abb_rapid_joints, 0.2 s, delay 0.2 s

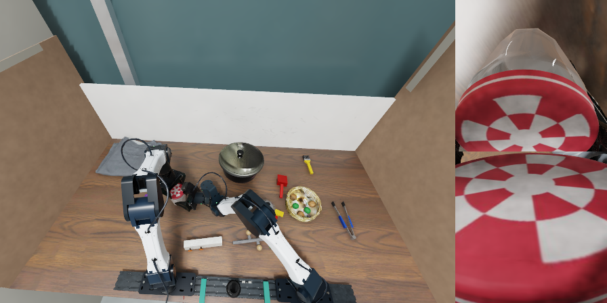R joints 49 150 91 42 -33 -9, 352 283 38, 13 96 -24, 99 -13 -1, 74. L joints 10 117 93 -74 9 -51, 354 293 99, -10 -18 -98, 89 -46 -1, 82. Camera -84 45 882, 67 1 -74, 5 -100 2
T_ROB_R: MoveAbsJ [48.5,149.5,91.0,42.0,-33.2,-8.5], vmax, fine, tool0;
T_ROB_R: g_MoveTo 73.9;
T_ROB_L: MoveAbsJ [10.1,116.6,92.8,-73.7,8.8,-50.7], vmax, fine, tool0;
T_ROB_L: g_MoveTo 81.8;

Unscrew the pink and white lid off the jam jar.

T_ROB_R: MoveAbsJ [48.7,149.4,90.9,42.1,-31.7,-8.3], vmax, fine, tool0;
T_ROB_R: g_MoveTo 54.6;
T_ROB_L: MoveAbsJ [11.5,113.7,88.8,-69.1,11.2,-73.1], vmax, fine, tool0;
T_ROB_L: g_MoveTo 65.9;
